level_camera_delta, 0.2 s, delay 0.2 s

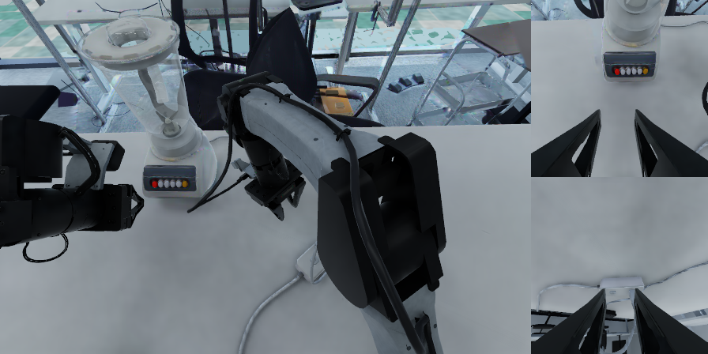R 33 445 243, 27 94 -21, 73 -6 68, 39. L -257 371 217, 2 83 56, 100 0 -3, 48. Camera 536, -2 81 59, 100 2 0

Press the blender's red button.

R500500500500500500501 L499488502504500500501
